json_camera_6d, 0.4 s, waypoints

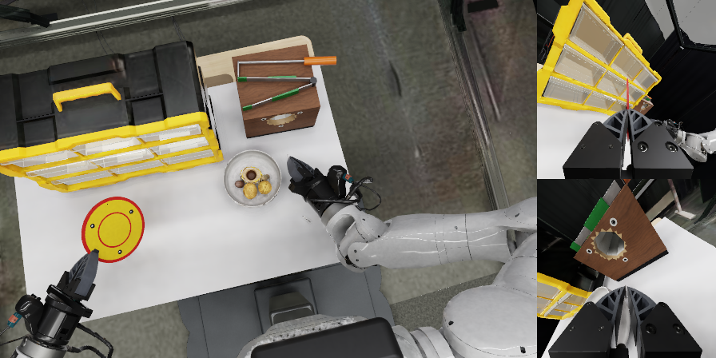R 54 -33 991, -52 -67 53, 71 0 70, 4. L -330 143 810, 38 -88 28, 74 11 -66, 3. Camera 1025, 0 -20 -98
{"right": {"position": [0.054, -0.033, 0.991], "rotation": [0.469, -0.746, -0.472, 0.712, 0.004, 0.702], "gripper": 0.004}, "left": {"position": [-0.330, 0.143, 0.810], "rotation": [-0.556, -0.455, -0.695, 0.741, 0.108, -0.663], "gripper": 0.003}}

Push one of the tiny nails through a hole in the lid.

{"right": {"position": [0.051, -0.041, 0.992], "rotation": [0.525, -0.728, -0.440, 0.661, 0.023, 0.750], "gripper": 0.000}, "left": {"position": [-0.288, 0.033, 0.751], "rotation": [-0.171, -0.678, -0.715, 0.716, 0.413, -0.563], "gripper": 0.000}}
